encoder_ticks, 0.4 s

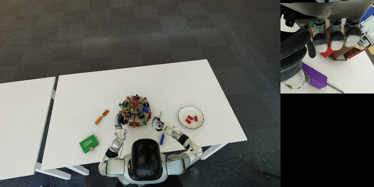R joints -28 -52 51 -3 -88 -14 1, 327 -105 36, 54 -22 -81, -37 -93 1, 32, tips -13 -74 136, -14 -119 135, 2 -82 86, 16 -84 82, 28 -86 76. L joints -4 26 -18 -37 -10 51 28, 339 103 166, 64 -76 -12, 77 63 9, 12, tips 17 84 132, 14 109 131, 17 82 84, 30 83 78, 44 87 71. Camera -136 10 1121, 56 0 -83, -2 -100 -2
1734,1451,2626,2012,1046,1885,2060,32,-13,-74,136,-14,-119,135,2,-82,86,16,-84,82,28,-86,76,2006,2341,1841,1628,1937,2630,2364,12,17,84,132,14,109,131,17,82,84,30,83,78,44,87,71

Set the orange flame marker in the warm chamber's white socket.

1734,1451,2626,2012,1046,1885,2060,36,-13,-74,136,-14,-119,135,2,-82,86,16,-84,82,28,-86,76,1996,2340,1813,1664,1945,2591,2355,0,17,84,132,14,109,131,17,82,84,30,83,78,44,87,71
